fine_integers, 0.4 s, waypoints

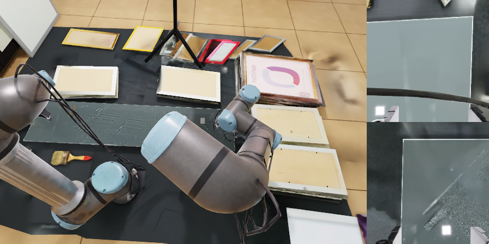R 303 -260 44, 0 8 -100, 3 100 8, 88. L 301 684 41, -1 -8 -100, 4 100 -8, 88. Camera -142 -40 940, 46 0 -89, 4 -100 2
30309,-25952,4415,527,31374,1322,8760,30121,68432,4107,-566,-31347,1254,8760

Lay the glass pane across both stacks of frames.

32320,-25483,8338,494,31368,1434,8756,32108,68322,8186,-613,-31370,1318,8720
